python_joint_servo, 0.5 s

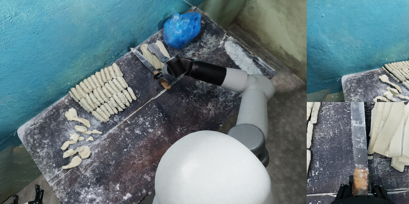R joints 53 60 -53 -99 127 48 -67, 505 -307 95, 45 -4 -89, -8 -100 1, 33. L joints 14 25 -53 -121 -17 47 -57, 395 432 249, 93 -25 -28, -26 -97 0, 69. Camera 133 59 1021, 27 -24 -93, -66 -75 0
right.servo_j([0.925, 1.052, -0.930, -1.732, 2.224, 0.841, -1.162])
right.gripper.move(0.033)
left.servo_j([0.241, 0.440, -0.922, -2.105, -0.302, 0.820, -1.001])
left.gripper.move(0.069)

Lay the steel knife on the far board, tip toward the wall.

right.servo_j([0.901, 0.842, -1.023, -1.585, 2.103, 0.772, -1.139])
right.gripper.move(0.000)
